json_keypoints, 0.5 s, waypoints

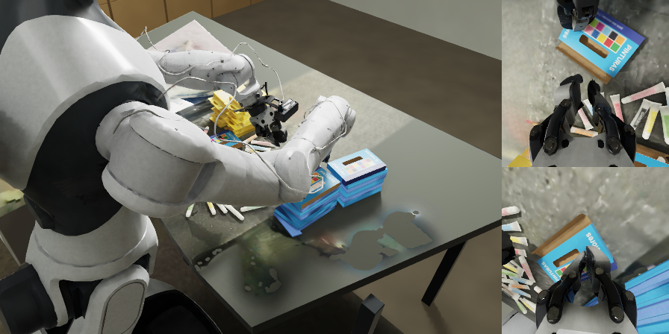R 565 -64 28, 18 34 -92, 46 -86 -23, 0. L 535 40 61, 22 -55 -80, -98 -12 -18, 8. Camera -187 -634 844, 50 55 -67, 74 -67 0
{"right": {"points": [543.4, -104.8, 138.3, 560.9, -55.1, 30.0, 570.0, -72.3, 25.4]}, "left": {"points": [508.8, 106.1, 157.9, 521.2, 37.8, 59.0, 548.2, 41.3, 63.9]}}

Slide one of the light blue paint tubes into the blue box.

{"right": {"points": [542.5, -105.4, 136.5, 559.7, -56.5, 27.8, 568.7, -73.7, 23.3]}, "left": {"points": [501.8, 98.7, 146.1, 509.1, 30.0, 46.2, 546.3, 34.7, 52.9]}}
